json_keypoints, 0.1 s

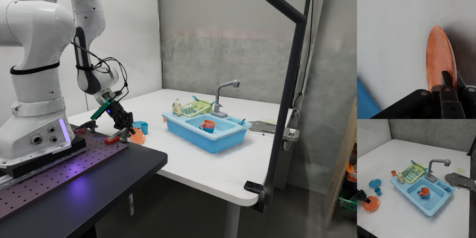R 386 20 46, 10 -65 -76, -12 75 -65, 5. Camera -314 -653 454, 81 48 -34, 51 -86 0
{"arm": {"points": [373.9, 97.7, 136.5, 387.3, 10.8, 53.8, 384.4, 29.6, 37.4]}}

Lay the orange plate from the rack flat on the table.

{"arm": {"points": [370.8, 97.4, 137.7, 384.9, 12.9, 53.0, 382.3, 28.0, 39.9]}}
